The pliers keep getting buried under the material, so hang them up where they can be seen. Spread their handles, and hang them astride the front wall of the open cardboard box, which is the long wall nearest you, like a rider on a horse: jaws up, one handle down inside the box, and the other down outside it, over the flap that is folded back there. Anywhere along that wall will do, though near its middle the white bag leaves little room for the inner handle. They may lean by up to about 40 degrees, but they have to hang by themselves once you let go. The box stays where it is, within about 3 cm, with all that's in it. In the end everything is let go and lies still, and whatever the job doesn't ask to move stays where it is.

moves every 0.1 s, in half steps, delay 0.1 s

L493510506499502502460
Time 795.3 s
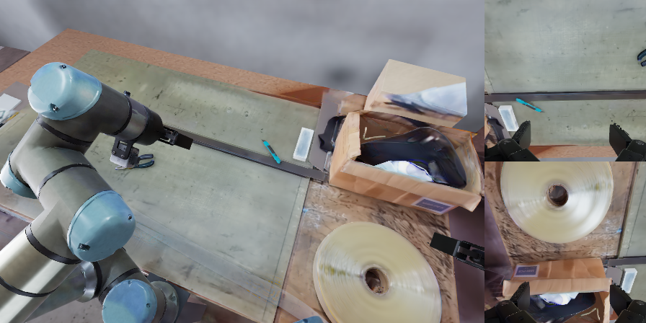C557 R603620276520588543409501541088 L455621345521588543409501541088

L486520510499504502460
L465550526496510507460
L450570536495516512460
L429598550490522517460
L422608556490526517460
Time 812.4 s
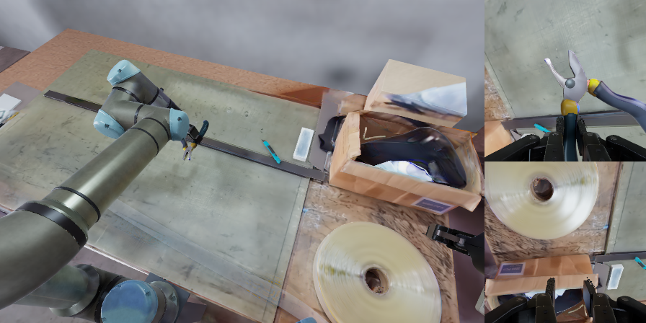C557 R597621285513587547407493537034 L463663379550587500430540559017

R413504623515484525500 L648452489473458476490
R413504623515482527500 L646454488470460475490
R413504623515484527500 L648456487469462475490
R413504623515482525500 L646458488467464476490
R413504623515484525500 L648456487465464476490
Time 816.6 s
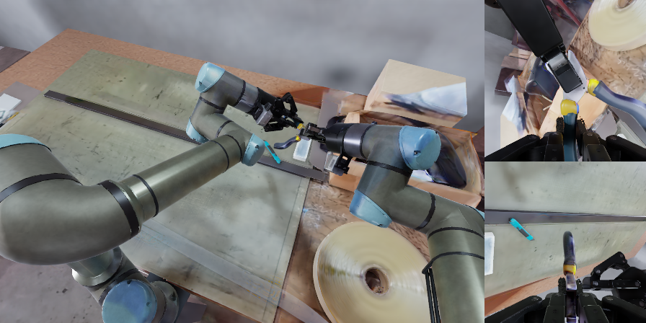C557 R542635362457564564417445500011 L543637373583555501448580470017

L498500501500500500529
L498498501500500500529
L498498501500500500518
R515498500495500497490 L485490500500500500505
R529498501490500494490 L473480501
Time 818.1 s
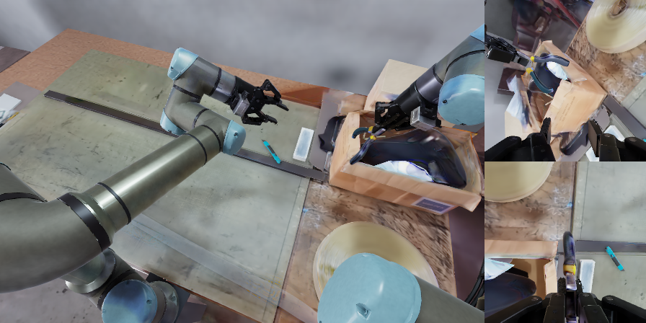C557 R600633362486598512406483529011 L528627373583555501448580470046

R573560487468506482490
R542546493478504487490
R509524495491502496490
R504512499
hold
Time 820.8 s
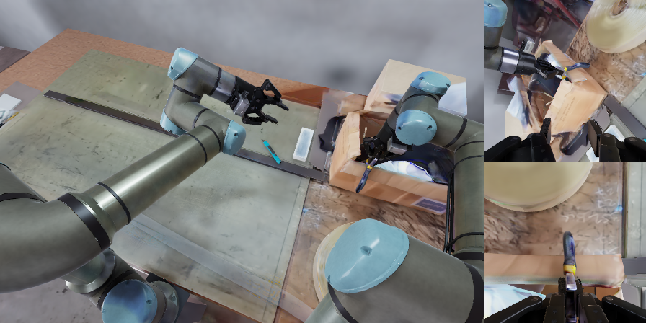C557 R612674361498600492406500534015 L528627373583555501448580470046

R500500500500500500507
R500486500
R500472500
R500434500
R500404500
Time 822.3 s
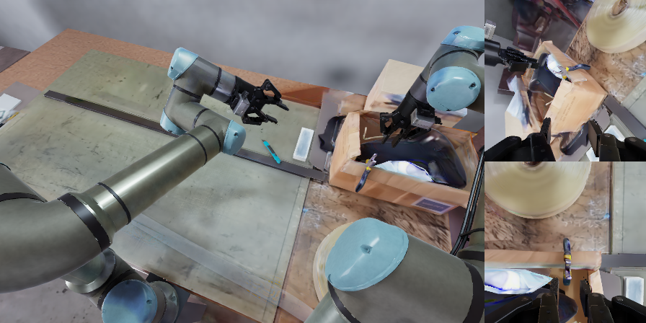C557 R612647361498600492406501534026 L528627373583555501448580470046

hold
hold
hold
hold
hold
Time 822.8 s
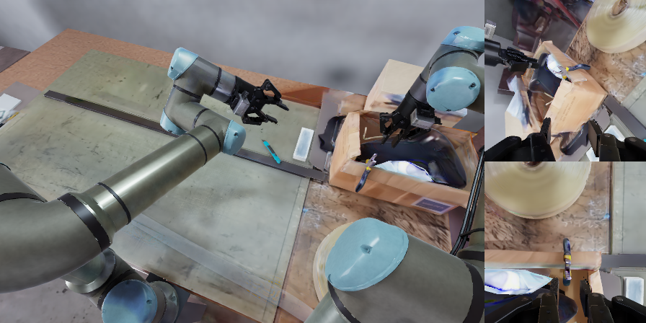C557 R612647361497600492406500534026 L528627373583555501448580470046

hold
hold
hold
hold
hold
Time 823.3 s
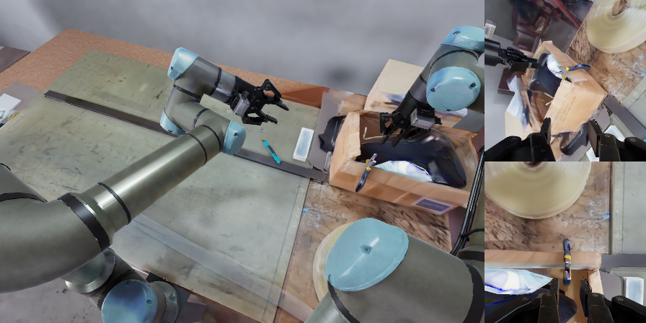C557 R612647361498600492406500534026 L528627373583555501448580470046

done
